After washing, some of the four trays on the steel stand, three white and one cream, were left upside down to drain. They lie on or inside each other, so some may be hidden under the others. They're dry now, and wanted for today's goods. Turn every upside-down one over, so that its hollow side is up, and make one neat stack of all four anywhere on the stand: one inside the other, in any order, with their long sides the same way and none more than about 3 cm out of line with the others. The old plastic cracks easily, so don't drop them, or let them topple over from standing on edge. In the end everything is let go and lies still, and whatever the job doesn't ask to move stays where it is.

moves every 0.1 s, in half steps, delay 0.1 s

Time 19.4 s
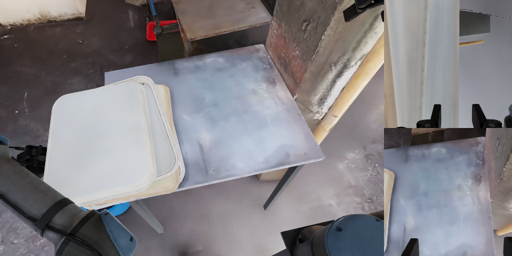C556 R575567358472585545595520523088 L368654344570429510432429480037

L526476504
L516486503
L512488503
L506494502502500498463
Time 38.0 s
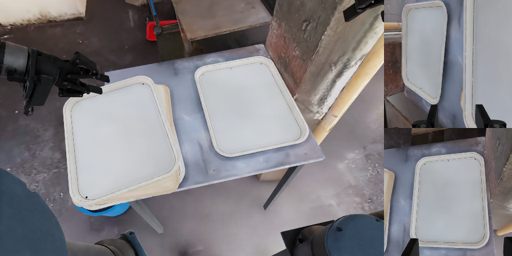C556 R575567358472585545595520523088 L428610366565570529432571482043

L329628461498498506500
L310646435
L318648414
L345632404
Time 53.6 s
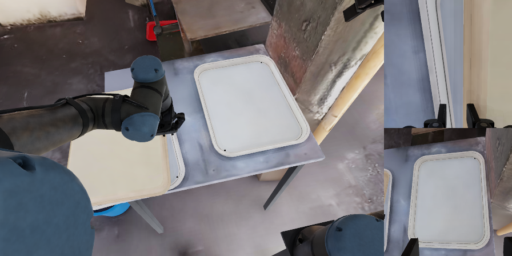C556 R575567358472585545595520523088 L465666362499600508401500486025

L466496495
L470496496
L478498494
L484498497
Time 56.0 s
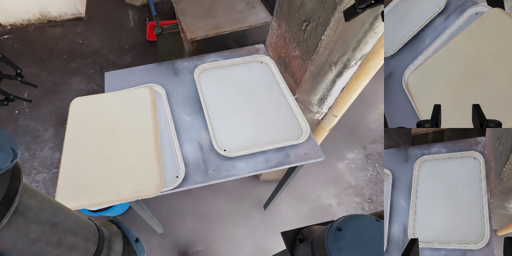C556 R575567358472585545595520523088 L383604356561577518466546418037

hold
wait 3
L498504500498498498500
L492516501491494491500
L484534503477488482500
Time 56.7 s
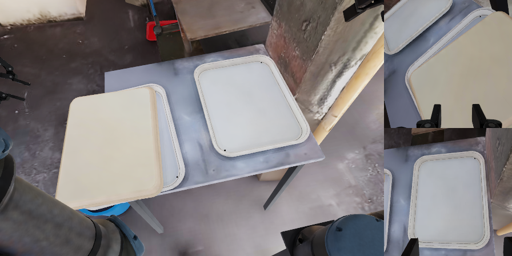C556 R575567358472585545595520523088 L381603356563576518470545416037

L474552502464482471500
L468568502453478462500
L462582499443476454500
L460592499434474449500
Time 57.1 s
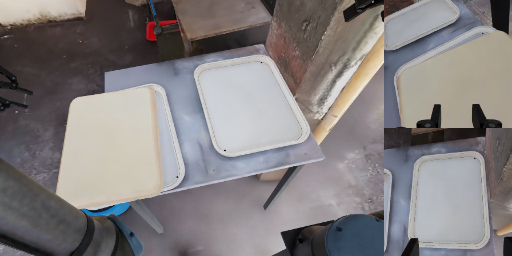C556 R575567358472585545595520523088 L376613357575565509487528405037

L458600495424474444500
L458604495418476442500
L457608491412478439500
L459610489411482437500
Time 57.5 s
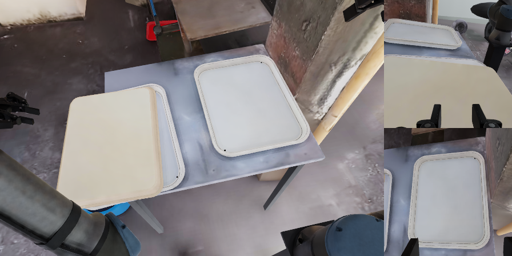C556 R575567358472585545595520523088 L369631356593536497504481402037

L461610487409486437500
L463610487411492437500
L465606485414498439500
L467602483420504442500
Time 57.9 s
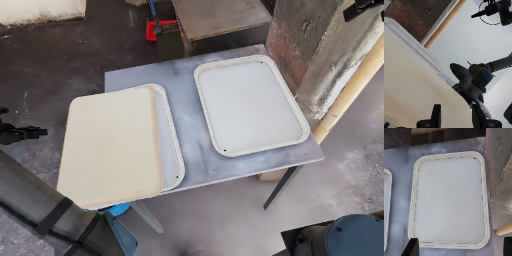C556 R575567358472585545595520523088 L362651354600493496493430429037

L471594484428506444500
L473588486436508449500
L479578488445508454500
L483564489457510463500
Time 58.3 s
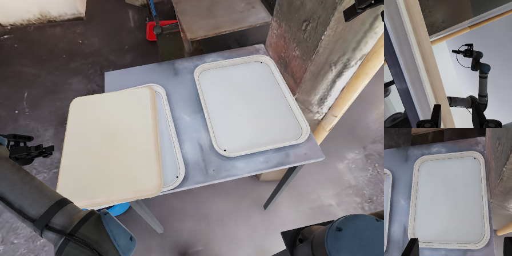C556 R575567358472585545595520523088 L357668351591459503462414467037

L489548491468508471500
L490530493481506483500
L494514498491502491500
L498504498
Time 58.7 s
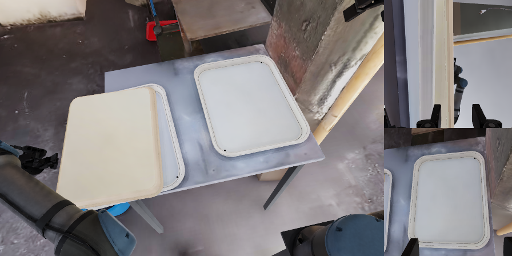C556 R575567358472585545595520523088 L355676350583445508447417485037

hold
hold
hold
hold
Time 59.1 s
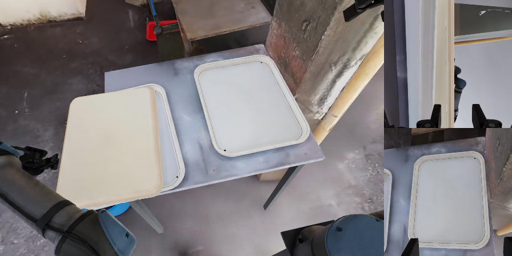C556 R575567358472585545595520523088 L355676350583445508446417486037

L510494501502500496491
L520490504503500492491
L530486504503500488492
L528488504501502488500
L528488502501502488500
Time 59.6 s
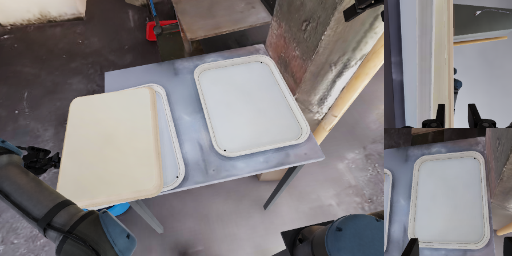C556 R575567358472585545595520523088 L359675350580441508442420485028

L530488504501502488500
L532488504503500486500
L530488504503502488500
L536482503503502488500
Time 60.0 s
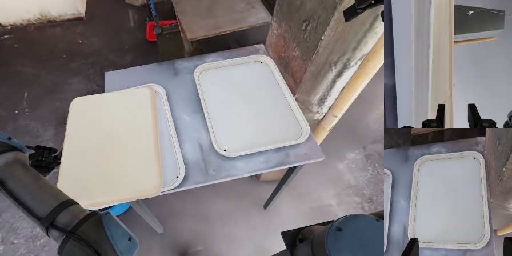C556 R575567358472585545595520523088 L364672351575435507436425484028

L546476504501502488500
L548462504501500492500
L546458504
L534464503
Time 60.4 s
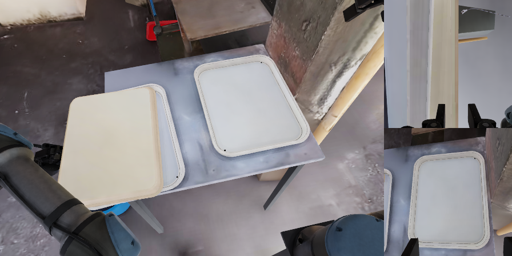C556 R575567358472585545595520523088 L371668351571430506431429484028

L526476504
L516486503
L512490503
L506494500500500500472
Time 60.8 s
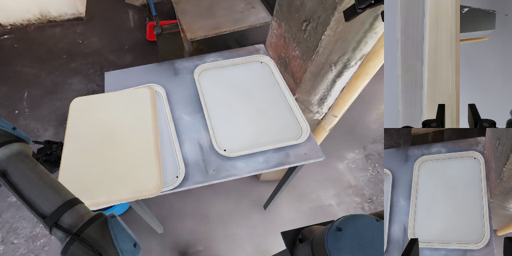C556 R575567358472585545595520523088 L376663352571430506432429484028

L504496500500500500472
L502498500500500500473
L502500500500500500490
L502500500500500500493
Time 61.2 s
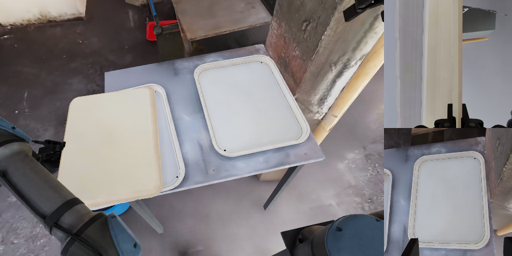C556 R575567358472585545595520523088 L376663352571430506432429484007

L502500500500500500493
L500500500500500500493
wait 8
L500494500500500502493
L502488500
L504470498499500510493
L504458496499500514493
L512422495496498526493
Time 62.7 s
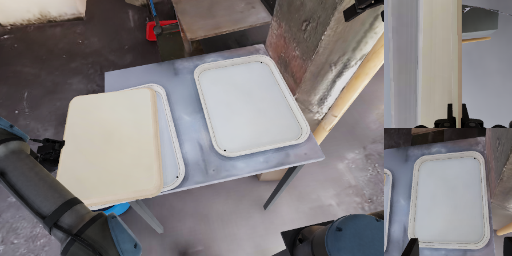C556 R575567358472585545595520523088 L377658352575434506435425485007

L521396494495496534493
L533376494495496542493
L539380495495496542493
L546384498493498542493
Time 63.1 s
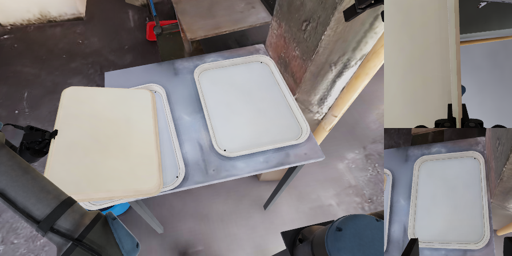C556 R575567358472585545595520523088 L381641351586450509452413486007

L552386498493496542493
L560390501495496542494
L568394501495496542494
L578400502495498542494
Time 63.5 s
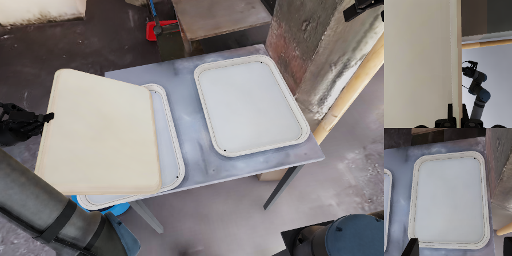C556 R575567358472585545595520523088 L391620351596476513477403489006

L584404502493498542494
L590412505493496542494
L594418507493496542494
L600426508493496544494
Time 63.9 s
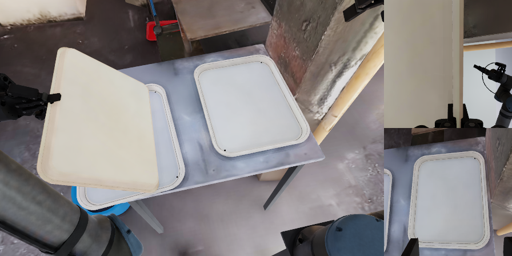C556 R575567358472585545595520523088 L407603352599503515504400493006

L602430508493498544494
L596436507493496544494
L590442509495496544494
L578450506495496544494
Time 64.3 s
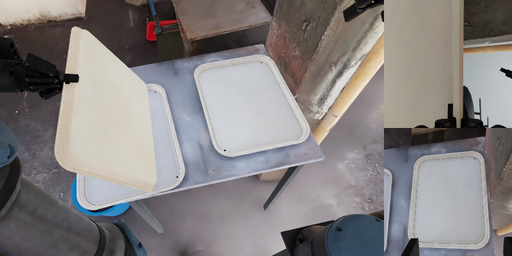C556 R575567358472585545595520523088 L426589354592535517535407498006

L570454505493498544494
L552460502491498543494
L542462503490496545494
L524474502490496545494
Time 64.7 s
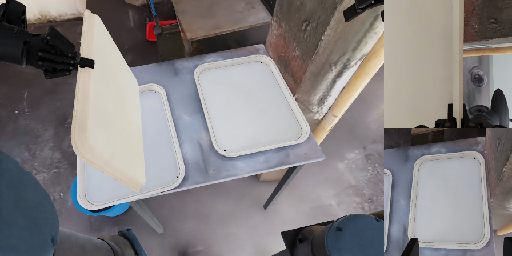C556 R575567358472585545595520523088 L437581354578560516560420503006

L514482501490496545494
L506490500491498543494
L504490498491498543494
L504490498491498543494
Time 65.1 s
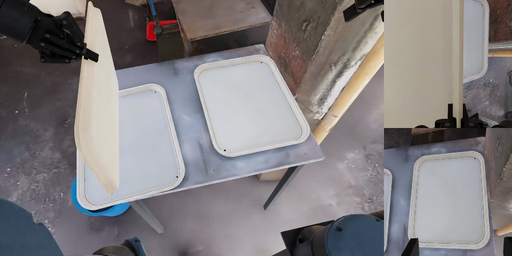C556 R575567358472585545595520523088 L439579354558580513580441509006

L502490500490498545494
L502490500491498543494
L502490500489498543494
L502490500489498543494
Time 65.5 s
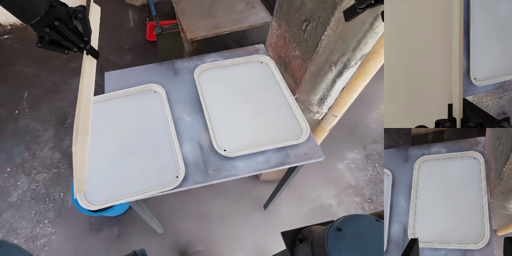C556 R575567358472585545595520523088 L439577354536593509592463512006

L502490502488500545494
L502490502490500545494
L502490500490500545494
L502494500494500528494
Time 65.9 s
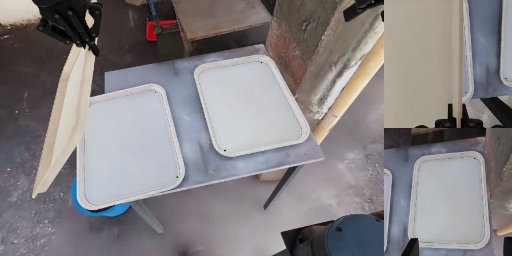C556 R575567358472585545595520523088 L440575354508600502599492514006

L500498500497500512494
hold
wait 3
L500502502500504500494
L504506504500510498494
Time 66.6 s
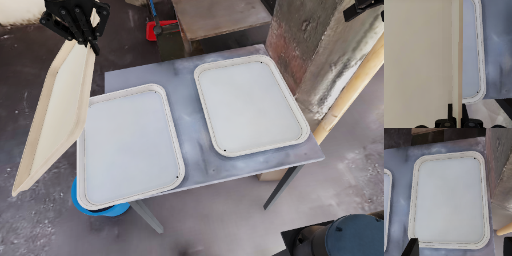C556 R575567358472585545595520523088 L440574354500600500599500514006

L508510507500516498494
L511514509502520496494
L513516511502526496494
L515518511502530496494
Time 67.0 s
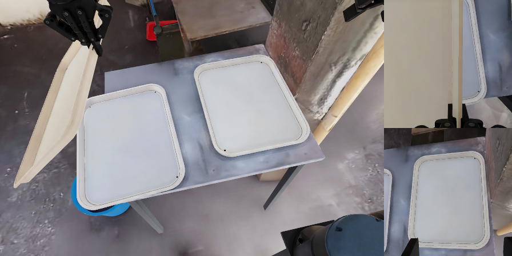C556 R575567358472585545595520523088 L442576356502600501600498502006

L517520513504534496494
L521524516504538496494
L523526516504544496494
L525526516504546496494
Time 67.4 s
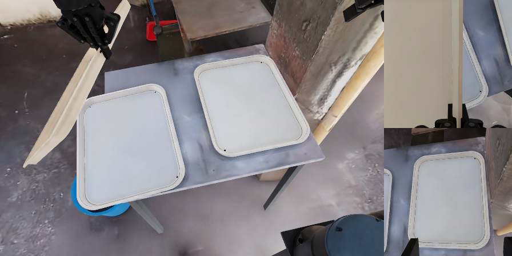C556 R575567358472585545595520523088 L444580358504600503598497482006

L525532516506550496494
L529532516506552496494
L531532514508556497494
L531532516508558497494
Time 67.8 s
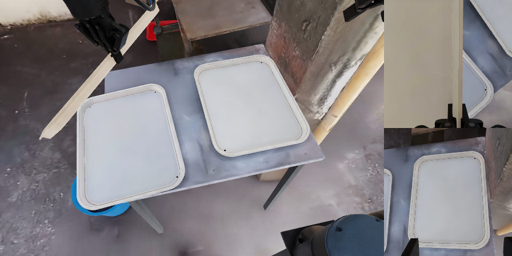C556 R575567358472585545595520523088 L450586361508600505585496448006

L531536514508560497494
L533534515508562497494
L535538513510562497494
L535538515512564497494
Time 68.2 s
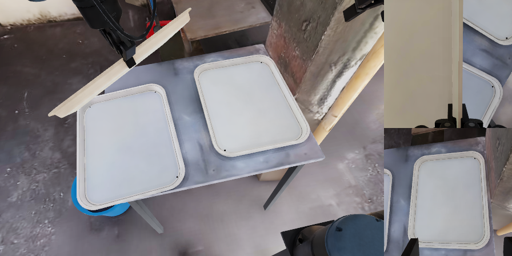C556 R575567358472585545595520523088 L455592364512599507558499419006

L535538511512564499494
L537536511512566499494
L537538509514566499494
L537538509514566499494
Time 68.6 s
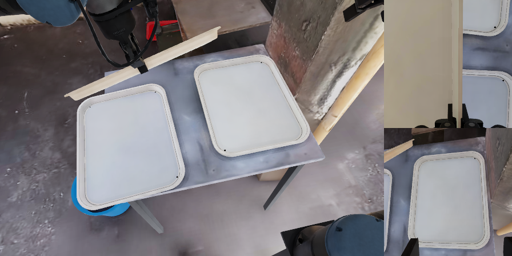C556 R575567358472585545595520523088 L461598366516598509526505404006

L536538505516566499494
L536536505516566501494
L536536503516566501494
L536532503516564501494
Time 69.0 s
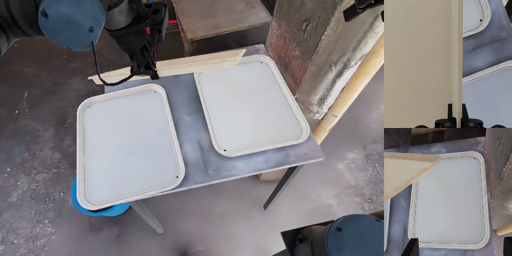C556 R575567358472585545595520523088 L467605367520597511484515402006

L534534501516562501494
L534534501516560501494
L534532499516558501494
L532530498516556501494
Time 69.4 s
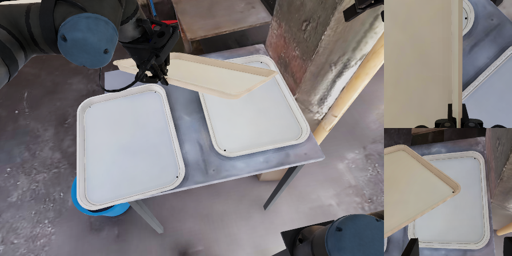C556 R575567358472585545595520523088 L473611367523596513448524418006

L530528496516552501494
L528528496516550503494
L526526496516548503494
L524524496516544503494
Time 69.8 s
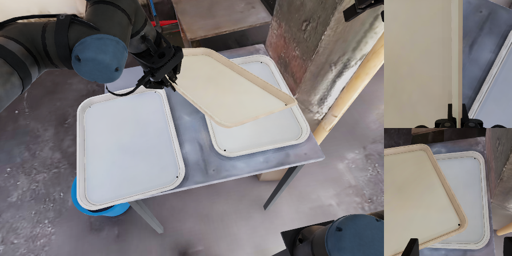C556 R575567358472585545595520523088 L478616367526595514424530443006

L524520496514540501494
L523520494512536501494
L520516496512534501494
L516516495510528501494
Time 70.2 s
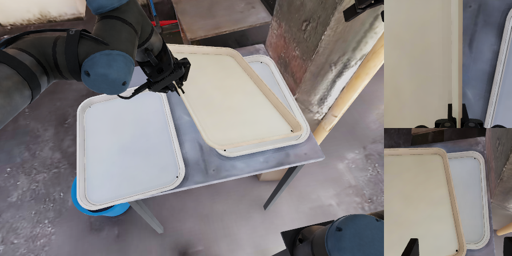C556 R575567358472585545595520523088 L482620366529594516412533467006

L514512497508524501494
L512510497506518500494
L510508497504514500494
L506504496504508500494
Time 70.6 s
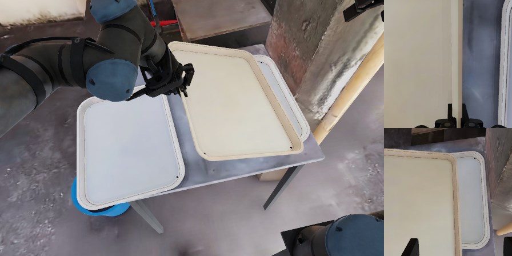C556 R575567358472585545595520523088 L484622366530594516408533481006

L504502498
hold
hold
hold
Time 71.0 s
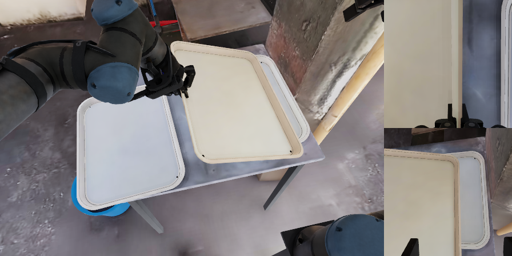C556 R575567358472585545595520523088 L485623365530594517407533484006

hold
L507508511500500498494
L519530534501500490494
L533562565503502482494
L543590588504502474494
L549608592506502470494
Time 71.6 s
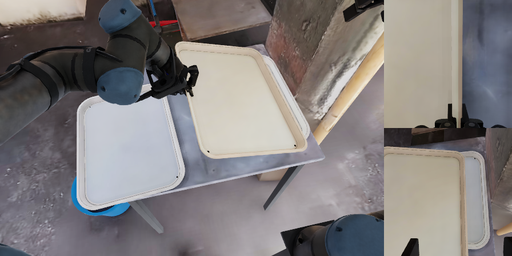C556 R575567358472585545595520523088 L489630373537591518410540485006

L548614584504502468494
L543606570506504472494
L530590550504504478494
L520558530503502484494
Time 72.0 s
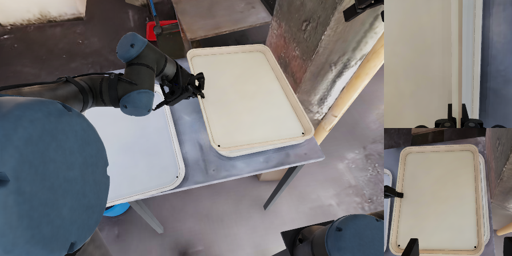C556 R575567358472585545595520523088 L497649387554582520418556489006

L507528513501500492494
L502506502
hold
hold
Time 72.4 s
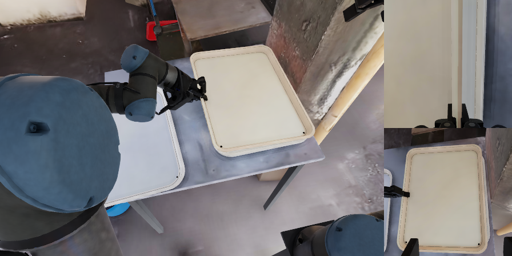C556 R575567358472585545595520523088 L499654390558579521421561490006

hold
L504510502
L510522505
L510522505500500502494
L506516502
L502512502
L502514502
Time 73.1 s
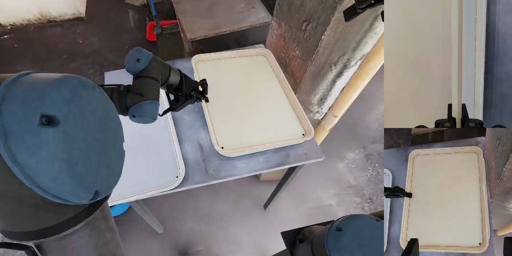C556 R575567358472585545595520523088 L500658391557579521421560490007

L502514500
L502508500500500500518
L502504498500500500518
L500502498500500500518
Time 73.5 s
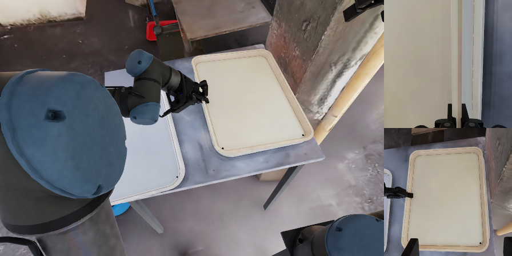C556 R575567358472585545595520523088 L501659391557579521421560490012

L500502498500500500507
hold
hold
hold
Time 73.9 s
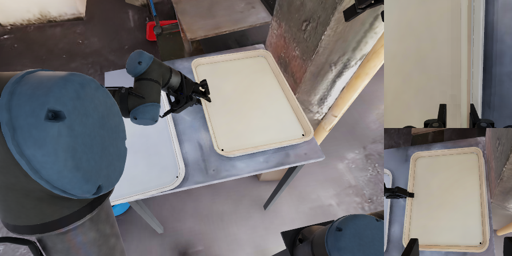C556 R575567358472585545595520523088 L501659391557579521421560490025

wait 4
L494500500
L490500499
L484500497
L482498497
L478490496
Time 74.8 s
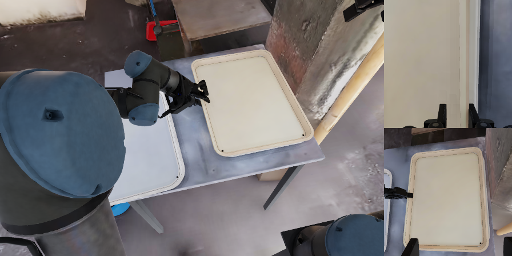C556 R575567358472585545595520523088 L499660390557579521421560490025

L478480496
L473464492
L467456489
L449434484500498500519
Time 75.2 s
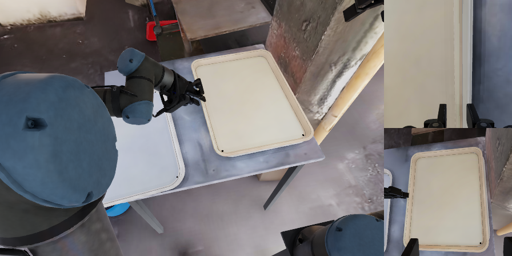C556 R575567358472585545595520523088 L495655389557579521421560490025

L437418479500498500519
L420414474500498496518
L412426469498500494506
L404434469498498494500
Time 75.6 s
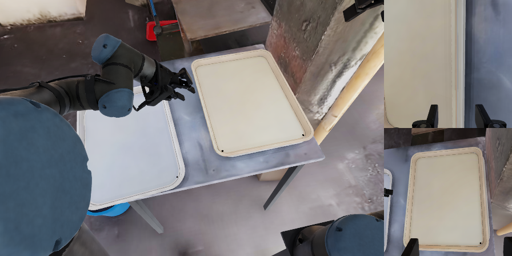C556 R575567358472585545595520523088 L483642385558579521421561489043

L406434467500498494500
L404434467500498494500
L404434467500498494500
L404434469500498494500
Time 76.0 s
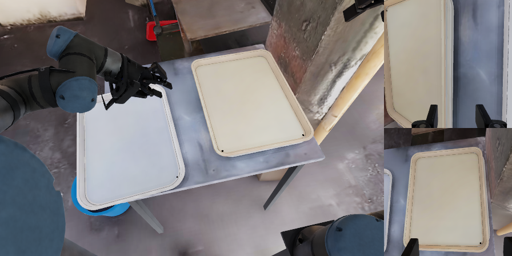C556 R575567358472585545595520523088 L466630379561576521424564488044

L406432469500498494500
L404432469500498494500
L404432469500498494500
L404432469500498494500
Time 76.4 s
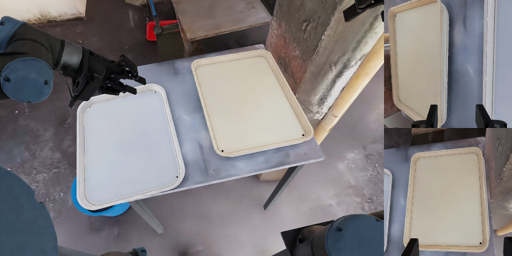C556 R575567358472585545595520523088 L449618372564574522427567488044

L406432467500498494500
L439458479
L473482492
hold
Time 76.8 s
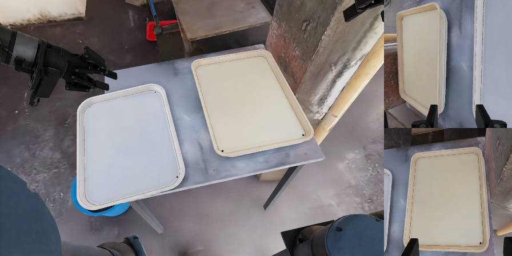C556 R575567358472585545595520523088 L435608368566572523429569487044

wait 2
L482516503
L432560503
L366620498500500504500
L317672480
